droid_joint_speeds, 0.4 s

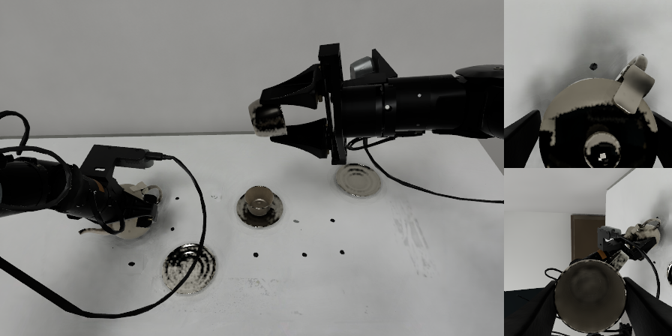R joints 12 108 -80 88 61 -25, 403 -33 291, 24 94 -22, 3 -24 -97, 55. L joints -8 113 -65 3 19 -3, 440 234 49, 43 -7 -90, -16 -99 0, 99. Camera 86 -3 538, 68 0 -73, -2 -100 -2

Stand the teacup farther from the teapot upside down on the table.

[0.00, 0.00, 0.00, 0.00, 0.00, 0.00, 0.62, 0.00, -0.32, 0.08, -0.02, 0.24, 0.02, 0.00]
